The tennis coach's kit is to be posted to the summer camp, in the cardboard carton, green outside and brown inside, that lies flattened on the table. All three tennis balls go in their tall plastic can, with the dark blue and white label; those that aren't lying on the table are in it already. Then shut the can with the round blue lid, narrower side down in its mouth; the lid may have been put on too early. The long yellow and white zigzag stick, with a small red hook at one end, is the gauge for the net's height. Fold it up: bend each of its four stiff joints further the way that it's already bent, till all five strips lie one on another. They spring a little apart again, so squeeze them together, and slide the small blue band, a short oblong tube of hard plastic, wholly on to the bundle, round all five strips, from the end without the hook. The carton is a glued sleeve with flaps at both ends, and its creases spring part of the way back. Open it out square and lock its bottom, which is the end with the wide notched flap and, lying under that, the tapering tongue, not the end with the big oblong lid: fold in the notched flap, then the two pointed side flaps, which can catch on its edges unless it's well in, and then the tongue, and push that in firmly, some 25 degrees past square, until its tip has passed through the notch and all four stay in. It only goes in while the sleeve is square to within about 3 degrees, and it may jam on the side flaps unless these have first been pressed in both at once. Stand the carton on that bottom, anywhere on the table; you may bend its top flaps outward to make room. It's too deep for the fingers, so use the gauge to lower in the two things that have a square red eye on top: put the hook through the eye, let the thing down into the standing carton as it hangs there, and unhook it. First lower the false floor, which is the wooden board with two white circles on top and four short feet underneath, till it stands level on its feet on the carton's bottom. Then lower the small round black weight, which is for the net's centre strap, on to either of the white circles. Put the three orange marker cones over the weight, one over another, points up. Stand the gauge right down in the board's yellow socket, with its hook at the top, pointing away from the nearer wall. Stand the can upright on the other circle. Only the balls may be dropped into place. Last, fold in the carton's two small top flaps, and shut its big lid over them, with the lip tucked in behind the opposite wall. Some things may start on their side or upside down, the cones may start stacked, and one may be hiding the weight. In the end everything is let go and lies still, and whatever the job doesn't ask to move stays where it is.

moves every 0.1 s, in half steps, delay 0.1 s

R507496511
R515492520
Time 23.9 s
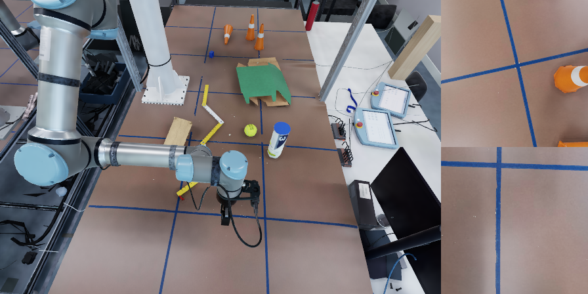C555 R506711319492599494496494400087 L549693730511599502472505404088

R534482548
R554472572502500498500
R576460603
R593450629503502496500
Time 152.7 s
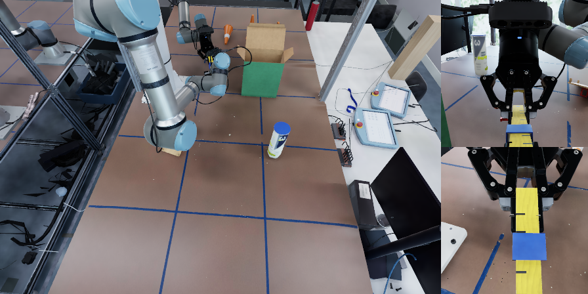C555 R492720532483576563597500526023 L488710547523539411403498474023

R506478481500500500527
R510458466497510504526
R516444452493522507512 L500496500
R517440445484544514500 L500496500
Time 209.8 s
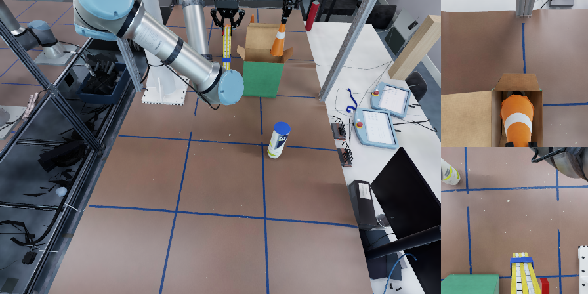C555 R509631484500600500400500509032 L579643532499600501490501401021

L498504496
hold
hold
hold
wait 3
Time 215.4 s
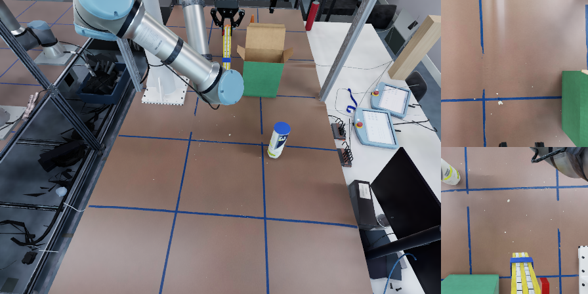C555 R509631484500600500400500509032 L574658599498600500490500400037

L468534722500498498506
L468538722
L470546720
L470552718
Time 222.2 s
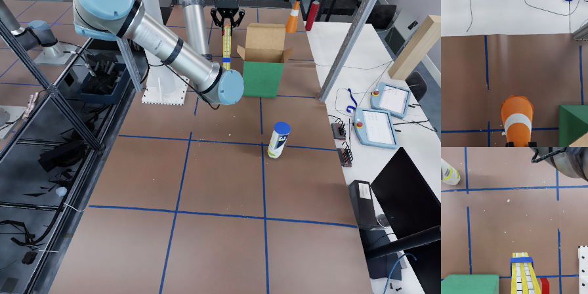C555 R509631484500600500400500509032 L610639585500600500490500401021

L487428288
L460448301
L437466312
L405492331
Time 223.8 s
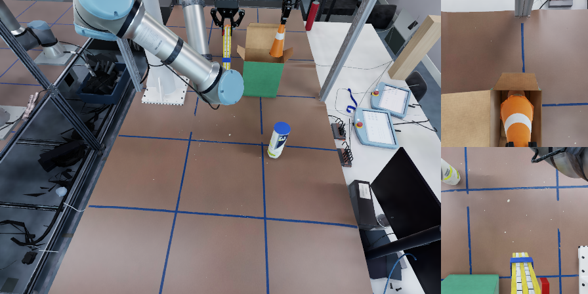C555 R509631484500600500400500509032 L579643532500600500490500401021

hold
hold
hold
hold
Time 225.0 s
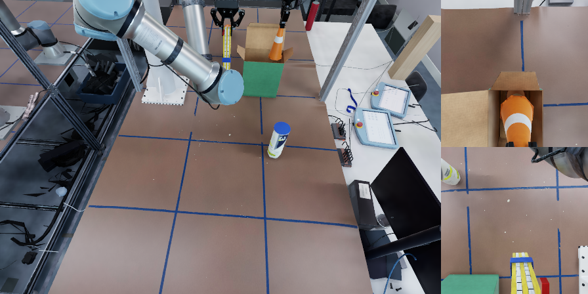C555 R509631484500600500400500509032 L579651532499600499489499401021

L502650500
L502658500
L502662500
L504662499
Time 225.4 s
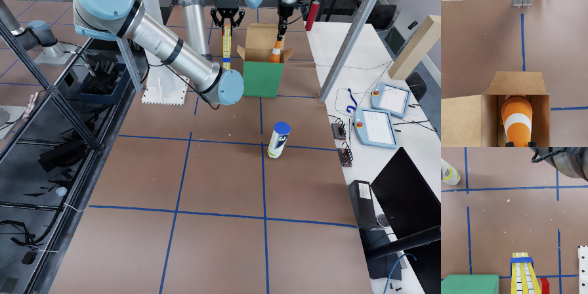C555 R509631484500600500400500509032 L579669532499600499489499401021

L504648499
L504634499
L502618500
L502604500
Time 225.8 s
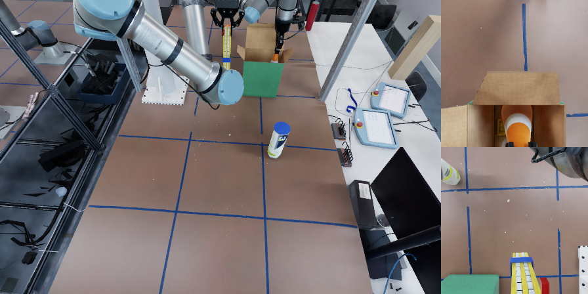C555 R509631484500600500400500509032 L579686532499600499489499401021

L500586502
L500572502
L500550502500500502514
L500532500500500502514
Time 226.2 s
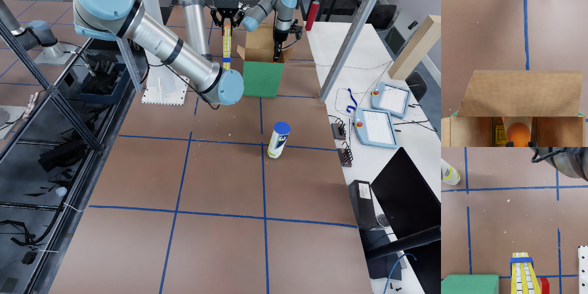C555 R509631484500600500400500509032 L579696532499600499489499401021

L500518500500500502514
L500508500500500500514
L500504500500500500514
hold
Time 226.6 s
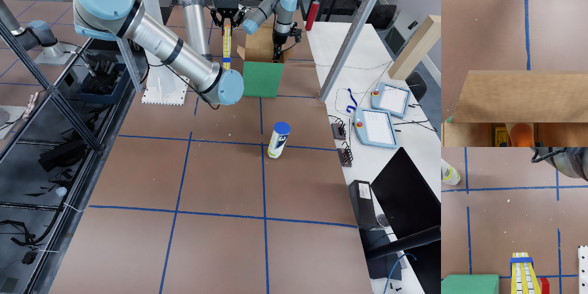C555 R509631484500600500400500509032 L579698532499600499489499401034

hold
hold
hold
hold
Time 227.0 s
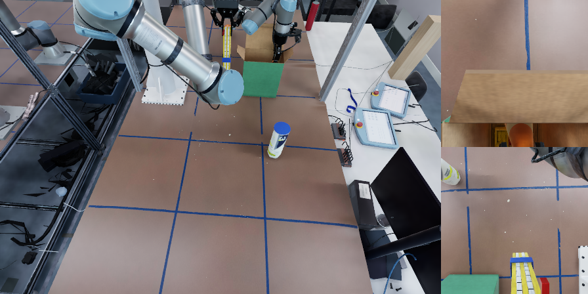C555 R509631484500600500400500509032 L579698532499600499489499401034

hold
L500486500
L500470500
L500434500
L502400498
L504364503
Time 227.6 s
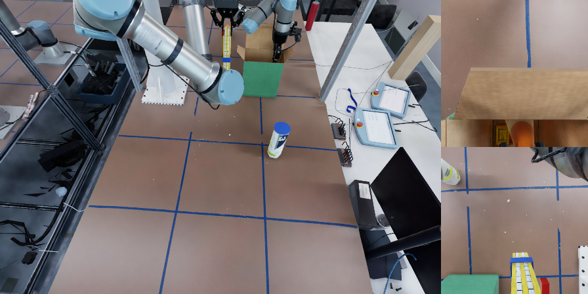C555 R509631484500600500400500509032 L579694532498600500490500401034

L503340508
L505332536
L504328560
L503332586
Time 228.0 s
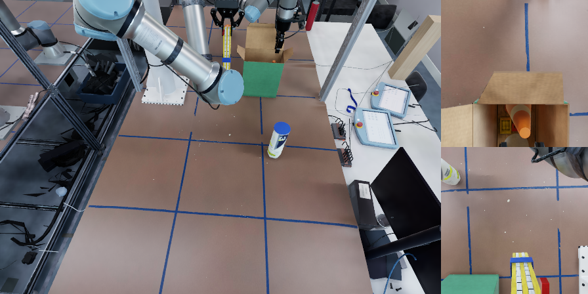C555 R509631484500600500400500509032 L579676535498600500490500401034

L502336607
L493362618502496498500
L482390627503492496500
L461432638509482489500
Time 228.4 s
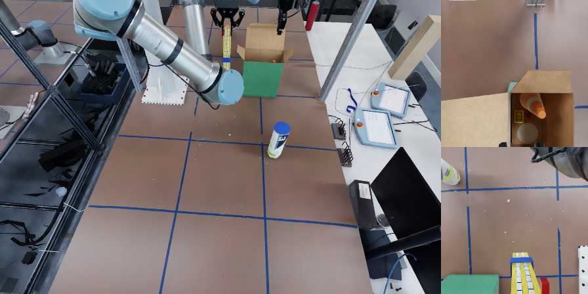C555 R509631484500600500400500509032 L579658547499600500490500400034

L444466646512474482500
L424498661517464478500
L409520671521458473500
L398536679522454471500
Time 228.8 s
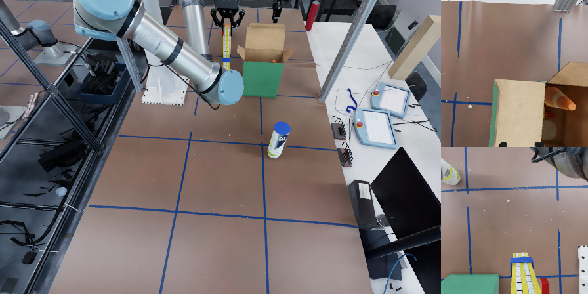C555 R509631484500600500400500509032 L572655565506600506502506400034

L388546682524452471500
L387548686524452469505
L385550686524450469505
L385550686524450469506
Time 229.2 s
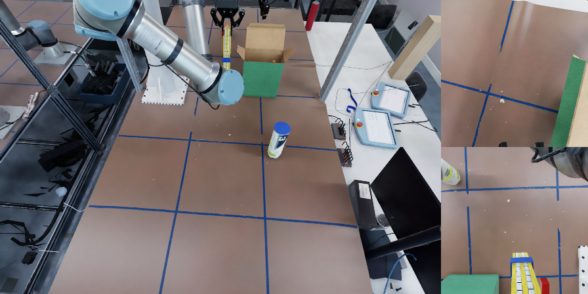C555 R509631484500600500400500509032 L559661587516597518523514404034

L385550686524450469506
L385550686524450469500
L385548686524452469500
L385550686526452468500
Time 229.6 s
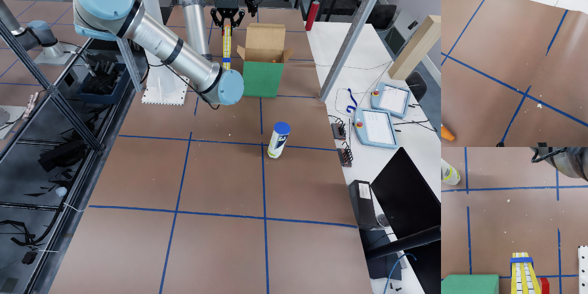C555 R509631484500600500400500509032 L546667610523592532545520413040

L385552686526450466500
L386564680526448466500
L390576676528448464500
L396602659528446464505
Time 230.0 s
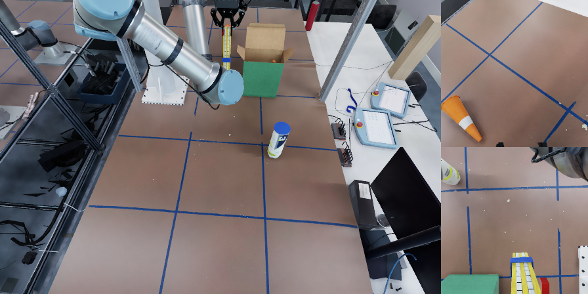C555 R509631484500600500400500509032 L532675632526584547565521427040

L402624646530444464505
L415650622530444464507
L426670600527444462507
L439688576528446464505
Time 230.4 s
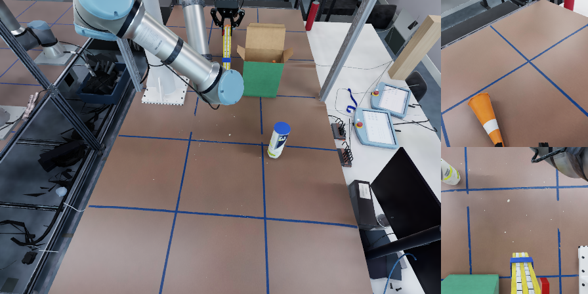C555 R509631484500600500400500509032 L521691649524573563583518447045

L451702555528448464500
L459706540526450466500
L464710531526452468500
L470694530524454471500
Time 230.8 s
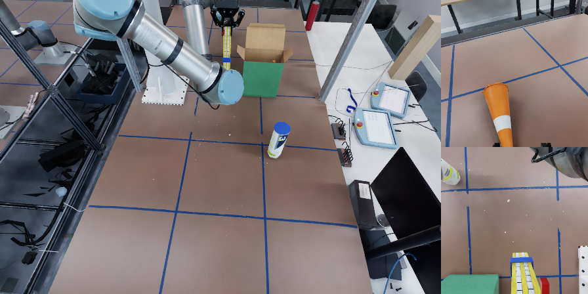C555 R509631484500600500400500509032 L515715655519562576594510468048

L474680534523458473500
L482650545516468480500
L491624556510480487500
L497590555505488491500
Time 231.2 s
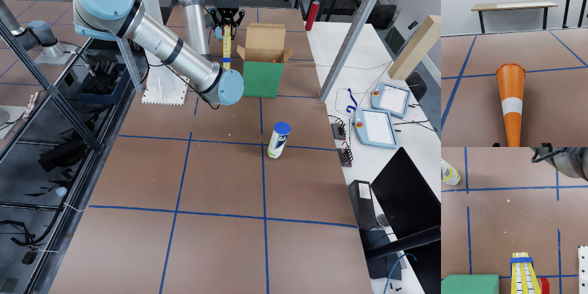C555 R509631484500600500400500509032 L512735660512554583599502485048

L500564550501494496500
L501540538
L501522524
L500512512
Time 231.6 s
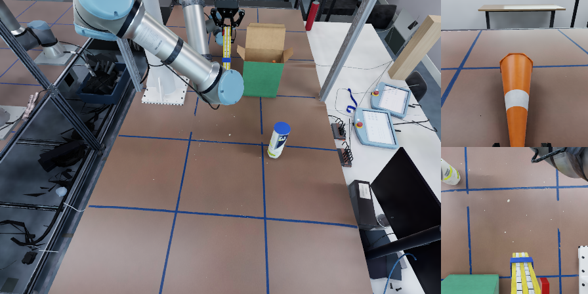C555 R509631484500600500400500509032 L512743665511553584599500487048

L501506506
hold
hold
hold
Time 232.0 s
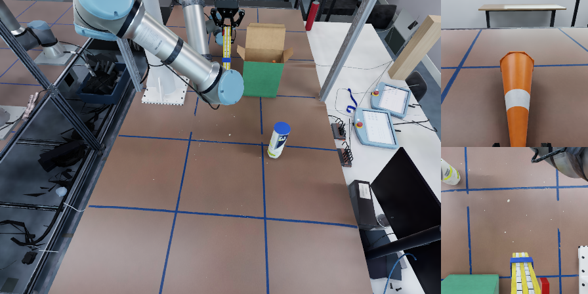C555 R509631484500600500400500509032 L512744666511553584599500487048

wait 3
L501504510
L501510520
L503520538500502500500
L505528552
L505530552
L506528548
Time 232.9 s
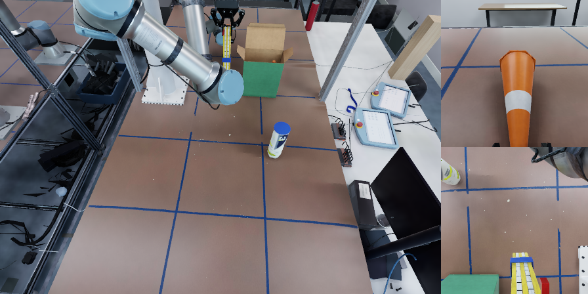C555 R509631484500600500400500509032 L513746671511553584599500487048

L504520534
L503512522
L502506512500500500460
L501502506500500500460
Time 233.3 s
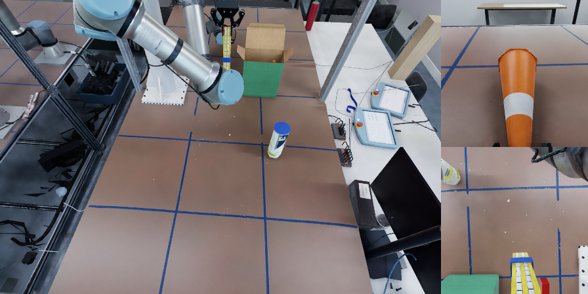C555 R509631484500600500400500509032 L513748675511553584599500487048

L500500502500500500460
hold
L500500498500500500461
L500500498500500500475
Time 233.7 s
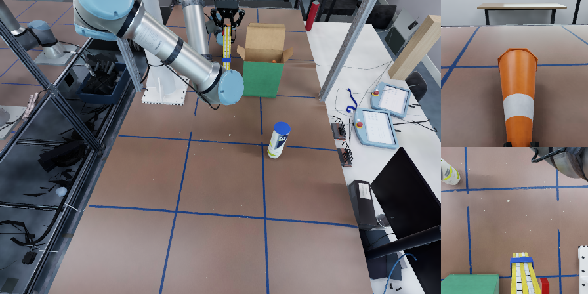C555 R509631484500600500400500509032 L513749675511553584599500487025

L500498498500500500476
L500500498500500500476
L500484498
L500470498
L505436491498500498490
L511408489496498497490
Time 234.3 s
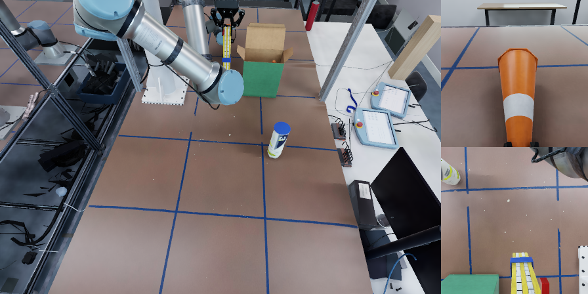C555 R509631484500600500400500509032 L513746675511553584599500487025

L528376470486488488490
L546354452475480481490
L560336434466472474490
L570326420460468469490
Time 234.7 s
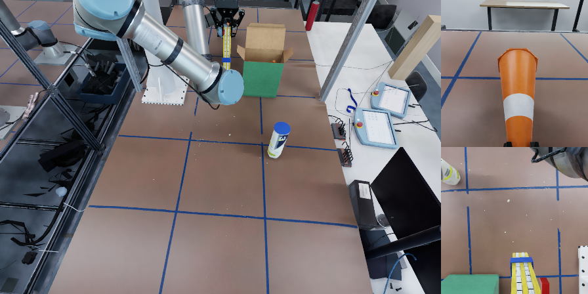C555 R509631484500600500400500509032 L517731671510558581599494492025

L578318413455466465490
L581314409453464464490
L583312409453464464490
L585312406451464464490
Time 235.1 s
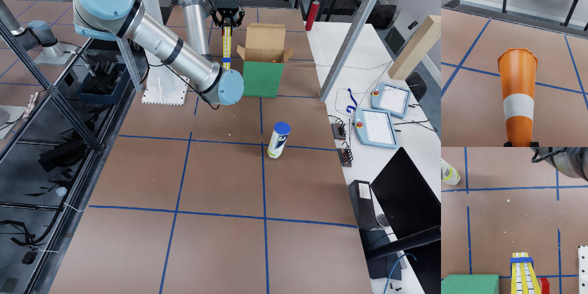C555 R509631484500600500400500509032 L527710660508571570598480509025

L585310406451464462490
L585310406451464462490
L585310406451464462490
L585310406453464462490
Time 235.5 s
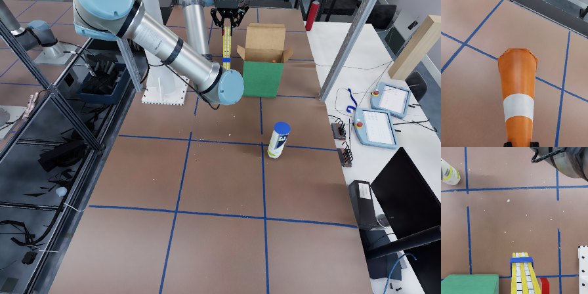C555 R509631484500600500400500509032 L537687649511582556591469529025

L585310406453464464490
L585308406453464464490
L587308406451462464490
L587308406451462464490
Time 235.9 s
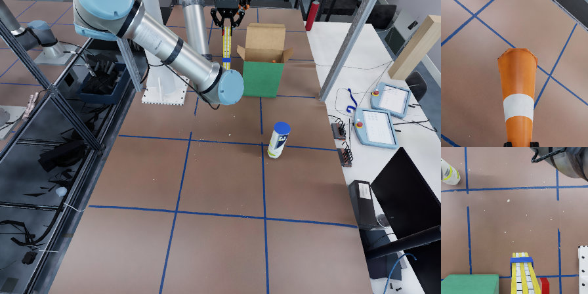C555 R509631484500600500400500509032 L547665638516590541579463548025

L586308404451462462490
L586310402451462462490
L585316390451462462490
L583324378448462460490
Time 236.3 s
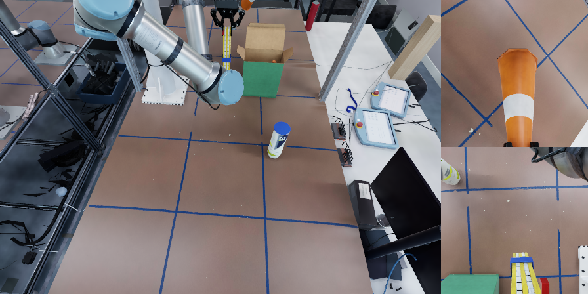C555 R509631484500600500400500509032 L558642626526593526564464568025

L578344357448460460490
L574360337446460459490
L563390316446460459490
L555414299446460459490
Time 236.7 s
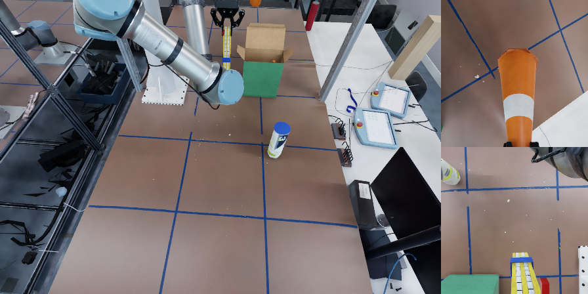C555 R509631484500600500400500509032 L567624609539592511546471584024

L545440286446460461490
L538462277449462462490
L532478278449464464490
L526490283451464464490
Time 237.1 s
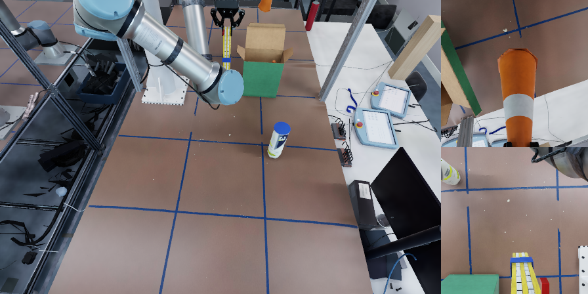C555 R509631484500600500400500509032 L573617583553585500527484595024

L520514300460470471490
L517536316467476476490
L511574333478484485490
L508608346485490490490
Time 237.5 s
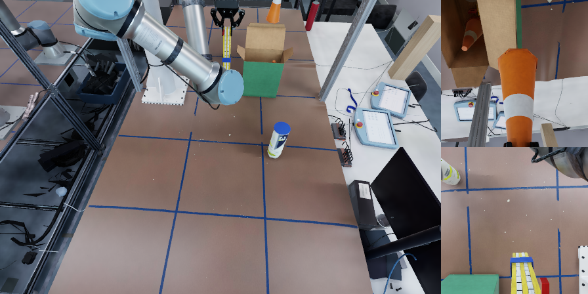C555 R509631484500600500400500509032 L576619560563577494514497599024

L508626358491496495490
L507636366
L507622380
L508608392
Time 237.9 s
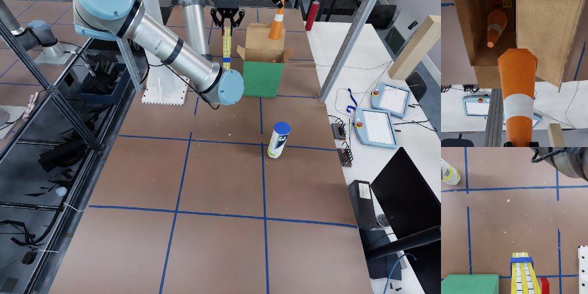C555 R509631484500600500400500509032 L577634543565576493512500599024

L507582414
L507562432
L504540453
L502524471
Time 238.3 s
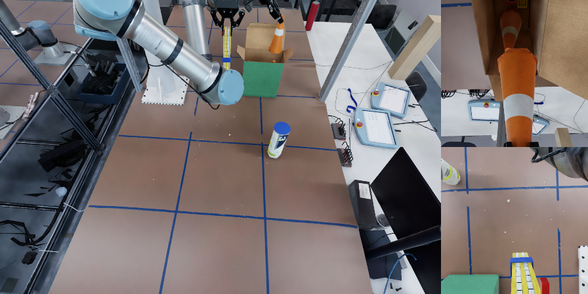C555 R509631484500600500400500509032 L578644534565576492512500599024

L500514482
L499508490
L499504494
L499502494
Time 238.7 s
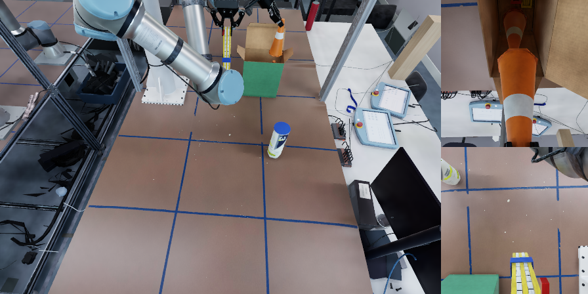C555 R509631484500600500400500509032 L579646532565576492512500599024

L499500496
hold
hold
hold
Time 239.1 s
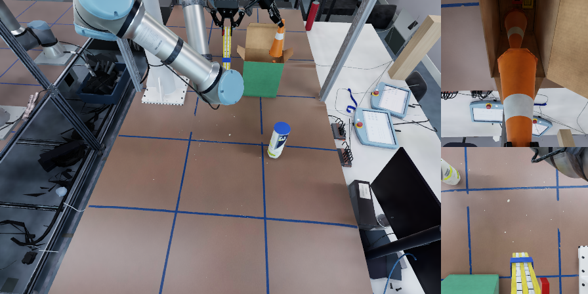C555 R509631484500600500400500509032 L578646532565576492512500599024

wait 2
L498514500
L498526498500500498490
L496552499
L496576501499500496490
L498604500
L498624500
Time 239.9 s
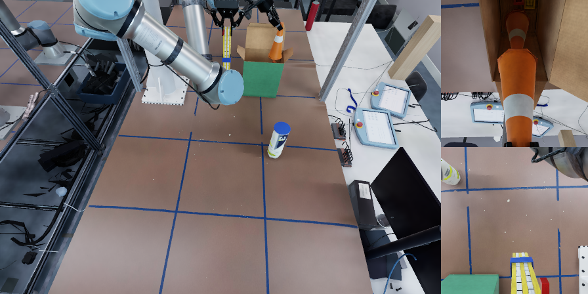C555 R509631484500600500400500509032 L578652531566575491512501599024

L500640502
L502650502
L504652503500500502490
L508650503501500506490
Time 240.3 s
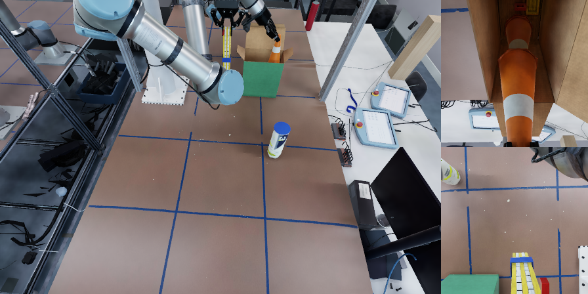C555 R509631484500600500400500509032 L578668531566575491512501599024

L508636503501500508490
L508622503503498508490
L506608503
L504596503
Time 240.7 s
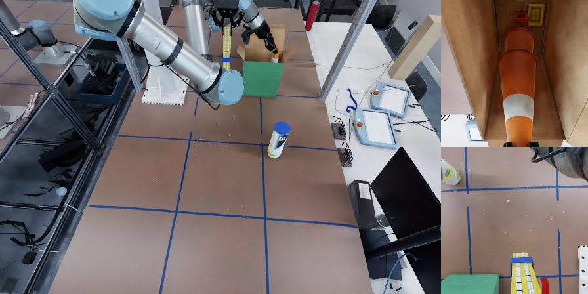C555 R509631484500600500400500509032 L579684531564576492512501599024

L502580504
L502568504
L501548504500500500514
L501532504500500500510
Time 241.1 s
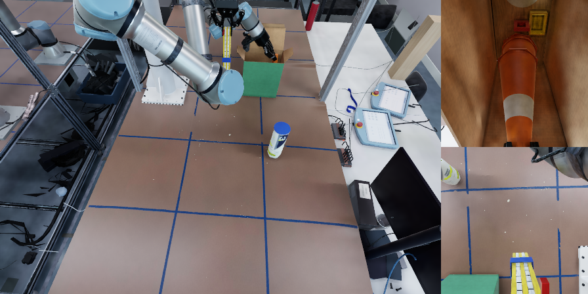C555 R509631484500600500400500509032 L579693531563577492512500599024

L501518504500500500510
L501510504500500500510
L501506504500500500510
L501506504
